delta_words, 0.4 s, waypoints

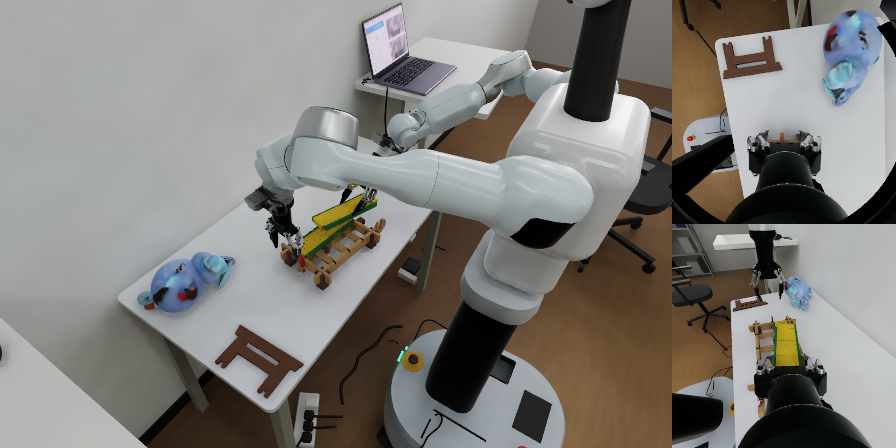R 35 829 992, -57 71 -41, -58 0 81, 64. L -141 825 793, 0 100 0, -75 0 67, 73. Camera 962, 0 67 74, 100 0 0

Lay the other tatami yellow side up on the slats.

R left 19 down 1 near 72 ccw 10 close 41 L right 0 open 1
